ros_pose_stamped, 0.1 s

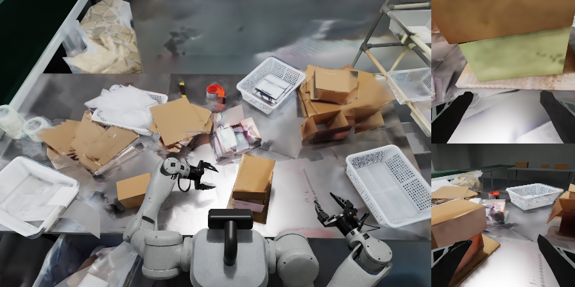R 256 -399 290, 89 38 -25, 39 -92 -1, 82. L 428 50 107, 3 -86 -51, -97 10 -24, 82. Camera -149 24 1281, 56 2 -83, 2 -100 -1
right_pose: {position: {x: 0.2557, y: -0.3989, z: 0.2896}, orientation: {x: -0.775, y: -0.156, z: -0.599, w: 0.127}}
right_gripper: {position: 0.0822}
left_pose: {position: {x: 0.4281, y: 0.0500, z: 0.1071}, orientation: {x: 0.536, y: -0.683, z: 0.401, w: 0.291}}
left_gripper: {position: 0.0822}

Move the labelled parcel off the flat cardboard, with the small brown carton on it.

left_pose: {position: {x: 0.4273, y: 0.0445, z: 0.0936}, orientation: {x: 0.514, y: -0.716, z: 0.380, w: 0.281}}
